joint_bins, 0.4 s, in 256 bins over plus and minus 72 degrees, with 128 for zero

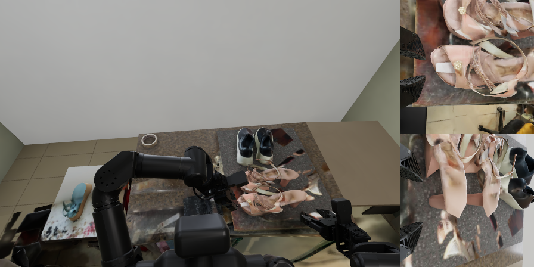R joints 72 -31 -114 -144 -97 71 16, 222 -469 144, 70 4 -71, 6 -100 1, 63. L joints 52 166 82 -110 126 51 7, 284 -164 127, 3 -49 -87, -100 -5 -1, 26. Camera -79 -5 1009, 66 -2 -75, -5 -100 -1

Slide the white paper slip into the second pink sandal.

128 128 128 128 128 128 128 173 123 106 132 114 126 137 120 74
